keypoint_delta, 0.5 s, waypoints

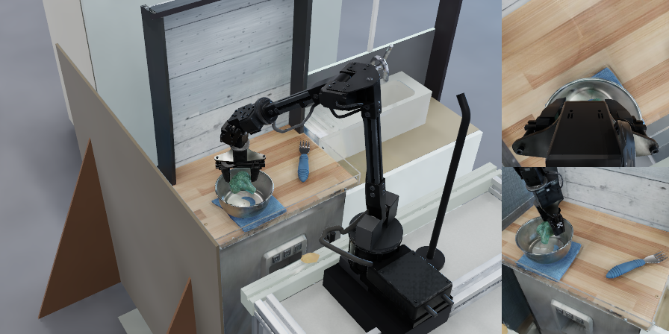R -23 892 1009, -1 99 16, 100 0 4, 42. Camera 960, 0 65 76, 100 0 0

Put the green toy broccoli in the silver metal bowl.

R506519491544500503459500499
